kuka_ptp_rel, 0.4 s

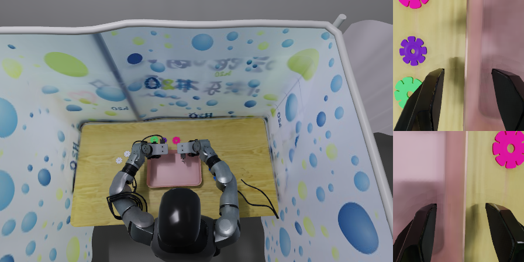R joints -85 -16 77 55 20 11 50, 364 10 29, 15 40 -90, 97 9 21, 41. L joints -61 52 -52 26 -5 15 -57, 347 155 30, 21 -35 -91, -98 -9 -20, 40. Camera 44 -23 1134, 36 0 -93, 4 -100 2

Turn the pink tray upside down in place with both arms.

R: PTP_REL {A1 0.44, A2 2.58, A3 0.05, A4 5.59, A5 -0.52, A6 -3.24, A7 0.20}
R: GRIP(35.2)
L: PTP_REL {A1 0.04, A2 -1.45, A3 -0.31, A4 3.45, A5 0.51, A6 -2.38, A7 0.52}
L: GRIP(34.8)
